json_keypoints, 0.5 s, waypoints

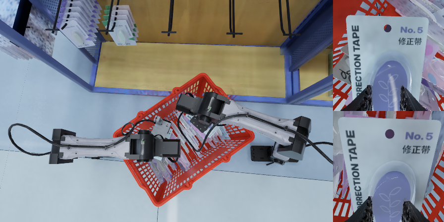R 124 -76 178, 1 -3 -100, 74 -67 3, 28. L 34 105 180, 16 -4 -99, -33 -94 -2, 28. Camera -6 2 978, 20 9 -97, 2 -100 -9
{"right": {"points": [122.6, -72.7, 298.0, 105.7, -60.2, 177.4, 141.6, -92.7, 178.8]}, "left": {"points": [15.0, 109.5, 298.6, 25.7, 82.4, 179.7, 41.6, 128.1, 180.6]}}

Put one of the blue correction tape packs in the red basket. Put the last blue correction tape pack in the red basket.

{"right": {"points": [120.3, -73.8, 279.6, 92.1, -50.9, 159.4, 147.8, -99.6, 159.8]}, "left": {"points": [15.0, 109.3, 278.1, 23.2, 68.8, 159.5, 46.2, 139.4, 160.2]}}
